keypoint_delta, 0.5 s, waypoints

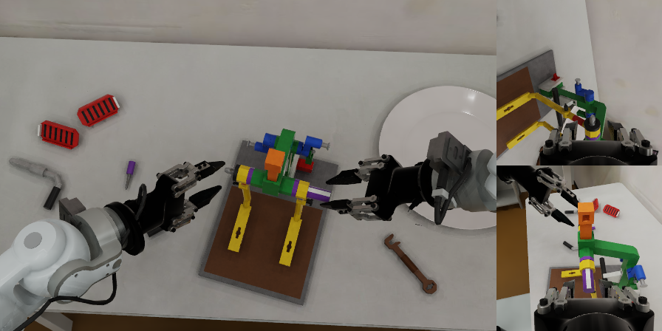R 124 841 340, -68 71 20, 29 1 96, 39. L -48 849 370, 68 43 59, 14 -87 48, 49. Camera 1092, 0 91 42, 100 0 0

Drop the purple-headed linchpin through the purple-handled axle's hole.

R557519461475467542501470541 L479507496523493476491506505
